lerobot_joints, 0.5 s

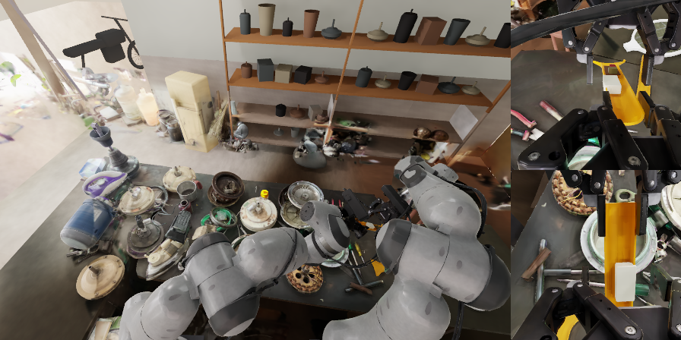R joints -12 9 -23 -113 25 92 34, 439 -472 253, -15 56 -82, 97 26 0, 66. L joints -71 34 11 -90 -84 167 -93, 425 -425 275, 23 -79 -57, -96 -27 -1, 33. Camera -101 -4 1111, 71 2 -71, 3 -100 0
{"right_j1.pos": -11.7, "right_j2.pos": 8.6, "right_j3.pos": -22.5, "right_j4.pos": -113.2, "right_j5.pos": 25.1, "right_j6.pos": 91.9, "right_j7.pos": 33.7, "right_grip.pos": 76, "left_j1.pos": -71.4, "left_j2.pos": 33.7, "left_j3.pos": 11.0, "left_j4.pos": -89.7, "left_j5.pos": -83.9, "left_j6.pos": 166.8, "left_j7.pos": -93.0, "left_grip.pos": 37}

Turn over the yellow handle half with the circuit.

{"right_j1.pos": -11.3, "right_j2.pos": 8.2, "right_j3.pos": -22.4, "right_j4.pos": -115.2, "right_j5.pos": 25.2, "right_j6.pos": 93.9, "right_j7.pos": 33.3, "right_grip.pos": 24, "left_j1.pos": -71.4, "left_j2.pos": 33.7, "left_j3.pos": 11.1, "left_j4.pos": -89.7, "left_j5.pos": -83.9, "left_j6.pos": 166.8, "left_j7.pos": -93.0, "left_grip.pos": 0}
